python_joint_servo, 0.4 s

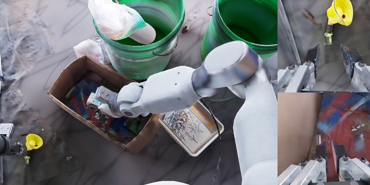R joints 0 74 -96 70 86 -11 4, 425 67 51, 18 48 -86, 84 -52 -11, 10. L joints -27 -41 125 -93 -123 20 -16, 337 350 103, 0 0 -100, -21 -98 0, 33. Camera 103 -26 1188, 31 -7 -95, -24 -97 0
right.servo_j([0.008, 1.293, -1.676, 1.229, 1.502, -0.190, 0.076])
right.gripper.move(0.010)
left.servo_j([-0.478, -0.723, 2.174, -1.615, -2.151, 0.342, -0.279])
left.gripper.move(0.033)

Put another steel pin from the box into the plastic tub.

right.servo_j([-0.002, 1.309, -1.666, 1.199, 1.502, -0.199, 0.068])
left.gripper.move(0.032)
